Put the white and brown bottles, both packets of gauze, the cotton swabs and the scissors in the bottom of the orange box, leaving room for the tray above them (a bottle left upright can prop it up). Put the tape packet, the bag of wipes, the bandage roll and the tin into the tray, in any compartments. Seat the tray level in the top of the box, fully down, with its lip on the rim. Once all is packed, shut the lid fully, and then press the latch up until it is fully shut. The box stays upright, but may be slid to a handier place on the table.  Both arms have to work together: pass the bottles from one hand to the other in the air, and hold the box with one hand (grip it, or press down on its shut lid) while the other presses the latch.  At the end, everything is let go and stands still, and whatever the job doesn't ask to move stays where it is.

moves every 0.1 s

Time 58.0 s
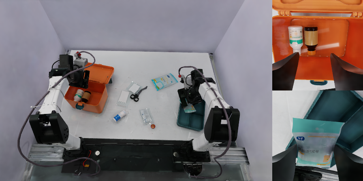C559 R575726364492598519597503526062 L418703386511585552598500479056

R538500516509529496490
R538500518510529496490
R539499519511529496490
R539499519512529496490
R529497519511522496490
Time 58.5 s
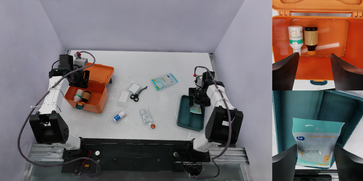C559 R587729363500597523600502492062 L418703386511585552598500479056

R526500519511520496490
R524501519510518496490
R522502518510516496490
R519504517509512495490
R515506517508508495490
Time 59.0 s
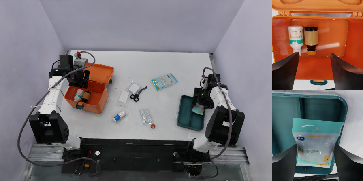C559 R593731364504596526597503475062 L418703386511585552598500479056

R511506517507505495490
R511506517507503495490
R511506517506503495490
R511508516506503495490
R511508516505503495490
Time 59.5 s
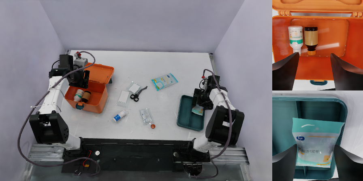C559 R593734364505596528597503474062 L418703386511585552598500479056

R511507515505503496490
R510504515504503496490
R510502515504503496490
R509501515504502496490
R509501514504502496490
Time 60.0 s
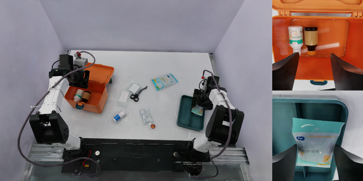C559 R593735365505596528597503474062 L418703386511585552598500479056

R509501514504502496490
R509500513504502496490
R507499510504502497490
R505497508503502498490
R502497505
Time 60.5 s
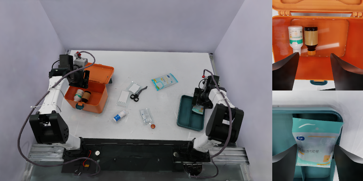C559 R595736368509595531596500472062 L418703386511585552598500479056

R501498502
R500498501
R501498501
R500498501
R500498501
R500498501
R501498501
hold
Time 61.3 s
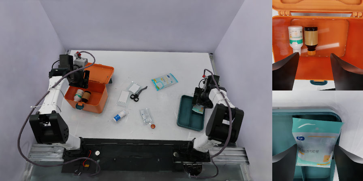C559 R596736368510594532596500472062 L418703386511585552598500479056

hold
hold
hold
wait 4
R499500499499499500514
R499500499500499500513
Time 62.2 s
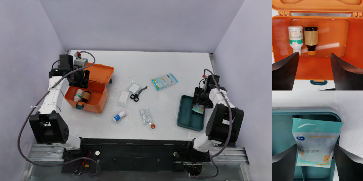C559 R596735368510594532596500472068 L418703386511585552598500479056

R499500500500499500511
hold
hold
hold
R490483498500498500513
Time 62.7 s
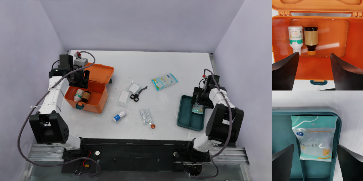C559 R596735368509594531596500472075 L418703386511585552598500479056

R481466496500496500513
R468466494500494500509
R457473493501493500500
R452487487499493500500
R466497487497497500500
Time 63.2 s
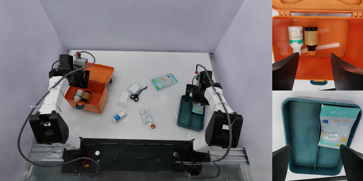C559 R583726369505594534599500483085 L418703386511585552598500479056

R468501486497498500500
R467502485498498499500
R457501484499496499500
R466502485499497500500
R469502485499498500500
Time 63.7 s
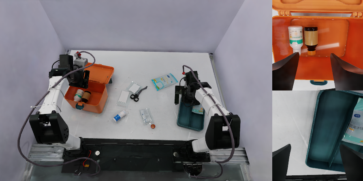C559 R569725367502594533600500492085 L418703386511585552598500479056

R470503485498499499500
R462504483498497498500
R468503485499497499500
R470503486499498499500
R470502488499499499500
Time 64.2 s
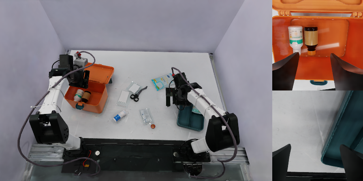C559 R555726364499595533600501500085 L418703386511585552598500479056

R463502487499497498500
R469502490
R470501493500499499500
R469500495501499499500
R460499494501497499500
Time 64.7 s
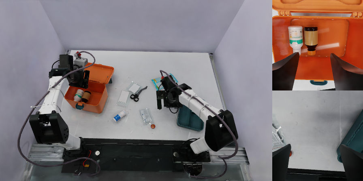C559 R541726360497595532600500508085 L418703386511585552598500479056

R468499495501497499500
R469501495501498499500
R469503495501498498500
R462503494501496498500
R468503495501497499500
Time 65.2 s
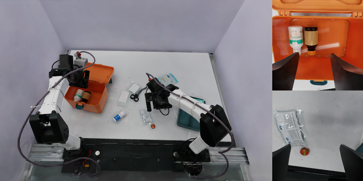C559 R526726358494595531598500518085 L418703386511585552598500479056

R476507496501498499500
R482508498
R481509500503499499500
R480508501503499500500
R482506503504499500500
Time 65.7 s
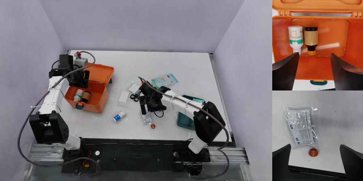C559 R519730356494595529598499522085 L418703386511585552598500479056

R484504504504500501500
R486503505504500501500
R487503504503501501500
R487503504503501501500
R487504503503500500500
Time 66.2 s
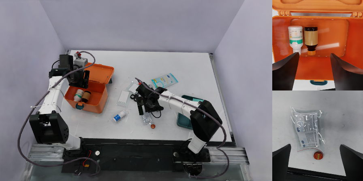C559 R516731356493595530597500524085 L418703386511585552598500479056

R489503503503500500500
R492501503503501500500
R495500504503502500500
R496499504504502500500
R496499504503501500500
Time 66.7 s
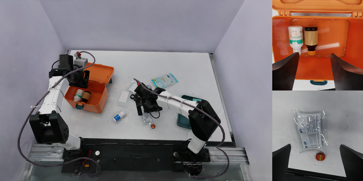C559 R514732356493595530597499524085 L418703386511585552598500479056

R496500504503501500500
R496500503
R497500502
hold
hold
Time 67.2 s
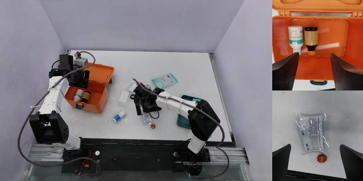C559 R513732357494594532597499523085 L418703386511585552598500479056

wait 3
R500508499
R499515499500498500500
R498520498
R500524495499497500500
R502524493498496499500
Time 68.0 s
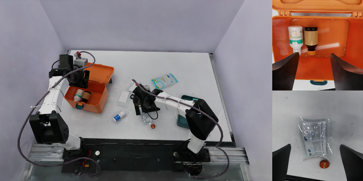C559 R511735358492594534597500524085 L418703386511585552598500479056

R504519493498497499500
R503516494498497499500
R503515493498497499500
R504517492498497498500
R505519491498497498500
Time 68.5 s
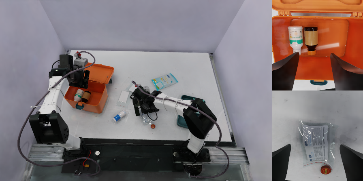C559 R510739358491593535597500524085 L418703386511585552598500479056

R506519491497497498500
R506515492498498498500
R506512493498498498500
R506509493498498498500
R507509492498498498500
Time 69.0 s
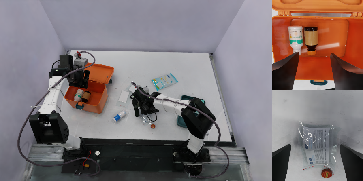C559 R510741358491593535597501524085 L418703386511585552598500479056

R508509492497498497500
R508509491497498497500
R507507492497498498500
R505505494498498498500
R502502496
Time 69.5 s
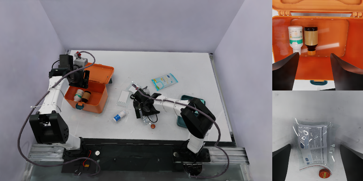C559 R512743356493594533597499525085 L418703386511585552598500479056

hold
hold
R500499499499499500466
R500500499499500500466
R500500500499500500475
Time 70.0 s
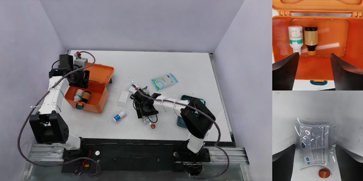C559 R512743356492594533596499526069 L418703386511585552598500479056

R500499500500500500484
R500499500500500500484
R500499500500500500484
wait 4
R500484501
R500469501
R512458504500503501490
R523450509501506502490
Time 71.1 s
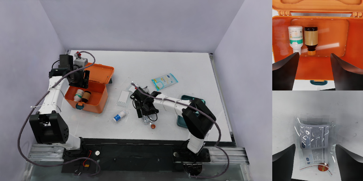C559 R513738355494595530596498527069 L418703386511585552598500479056

R537458512501510502490
R545468515501512502490
R546480514501511501490
R545486511500510500490
R547490508500509500490
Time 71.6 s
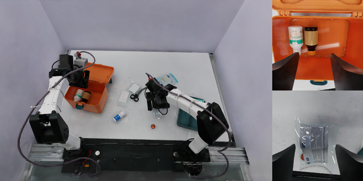C559 R529729361497595532599499512069 L418703386511585552598500479056

R547491508500509500490
R547492508500510500490
R546491509501510501490
R545492508501509501490
R546494508501509500490
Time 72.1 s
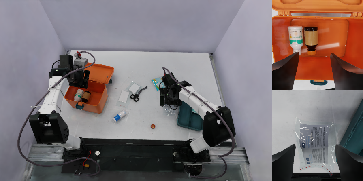C559 R547726365502595531600499496069 L418703386511585552598500479056

R546496508501509500490
R544497508501509500490
R545500508501509500490
R544502509502508501490
R544503510502508501490
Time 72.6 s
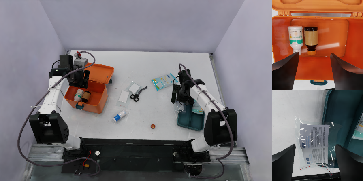C559 R563726368507595530599498483069 L418703386511585552598500479056

R540507511503508501490
R532509512504506500490
R526511512504505500490
R520512510503504500490
R515510509503503500490
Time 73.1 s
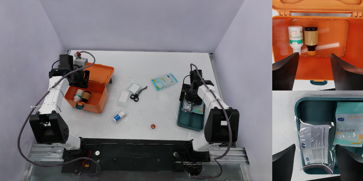C559 R577729370510595530596499473069 L418703386511585552598500479056

R509511508
R506512506
R503514505
R503514505
R503513505
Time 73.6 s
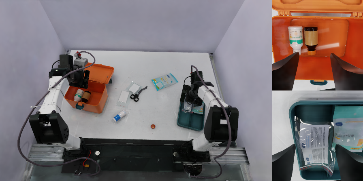C559 R578732370510595530596498473069 L418703386511585552598500479056

R503512506
R503511505
R503508505
R503505505
R503504505
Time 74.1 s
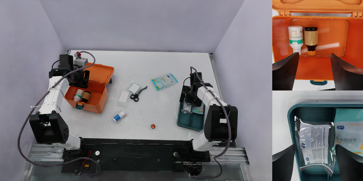C559 R578735371510595530596499473069 L418703386511585552598500479056

R503503504
R502503503
R501502502
hold
hold
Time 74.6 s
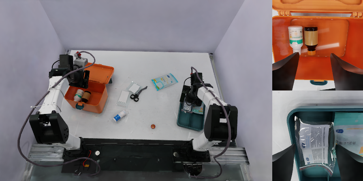C559 R579735372510594532596499472069 L418703386511585552598500479056

hold
hold
hold
R500500499499500500514
R500500499499500500512
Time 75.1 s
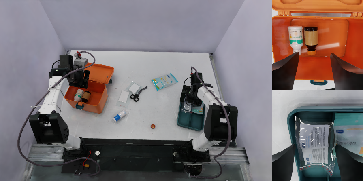C559 R579735372510594532596499472069 L418703386511585552598500479056

R500500499499500500511
hold
hold
hold
R491482497499501501480
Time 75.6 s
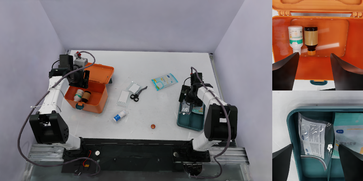C559 R579736372510594531596499472077 L418703386511585552598500479056

R481465496499503501480
R468465495499505502485
R457470496501507502500
R453482491500510501500
R468488491500511500500
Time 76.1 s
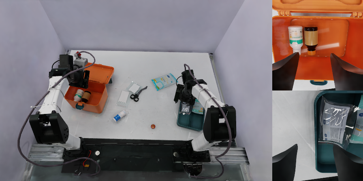C559 R565730369508596527596500472060 L418703386511585552598500479056

R470488495501512500500
R468489498502514500500
R459489498502513500500
R467491499502511500500
R469494498501512500500
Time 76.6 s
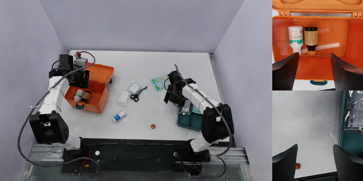C559 R552728367508596525594502465060 L418703386511585552598500479056

R469495498500514500500
R460494497500514499500
R466494499501511500500
R468494497501512499500
R469494497501513499500
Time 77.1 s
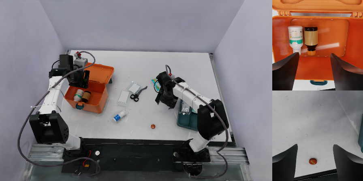C559 R538728365509597522590501456060 L418703386511585552598500479056

R460493496501513499500
R467494497501510499500
R469495496501511499500
R469494496500513499500
R461494495500513499500
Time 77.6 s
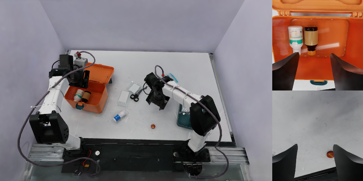C559 R526728364510598520586501450060 L418703386511585552598500479056

R467495495501510499500
R469496494501511498500
R469495494500512498500
R460494494500512499500
R469495495501510499500
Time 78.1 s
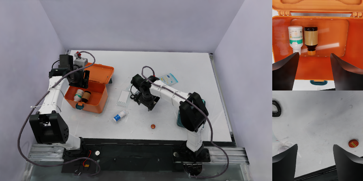C559 R508728362510598518582502443060 L418703386511585552598500479056

R471496492500511498500
R470495492499512498500
R460494492499512498500
R469496491500509498500
R471498488499510498500
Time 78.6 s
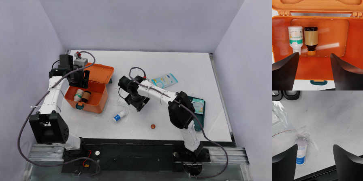C559 R494728361510598517577503437060 L418703386511585552598500479056

R471498488498511498500
R464498490498512499500
R470500489498510499500
R478504486497509497500
R485504488497508497500
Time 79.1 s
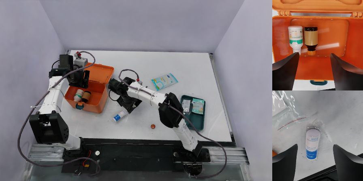C559 R481730359512598514571501430060 L418703386511585552598500479056

R485504491498508498500
R487505491499507498500
R489503490499506498500
R490501491499505498500
R491500492499504499500
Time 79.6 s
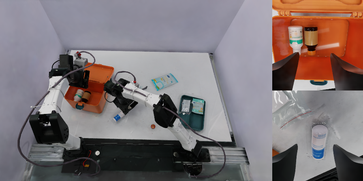C559 R476733359513598512568500426060 L418703386511585552598500479056

R493500493499504498500
R494501492499504498500
R493501492499504498500
R495500491499503498500
R498498492
